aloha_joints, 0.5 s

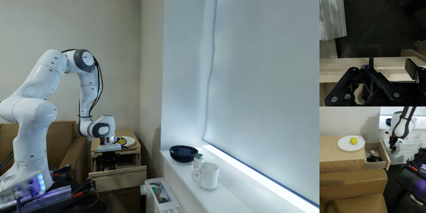R joints 18 32 -9 -146 5 174 -48, 403 43 166, -6 -7 -100, -79 62 0, 60. Camera -207 -846 709, 78 61 -13, 62 -79 0
[0.311, 0.558, -0.152, -2.545, 0.082, 3.039, -0.838, 0.71]

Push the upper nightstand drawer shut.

[0.304, 0.747, -0.106, -2.432, 0.075, 3.116, -0.863, 0.70]
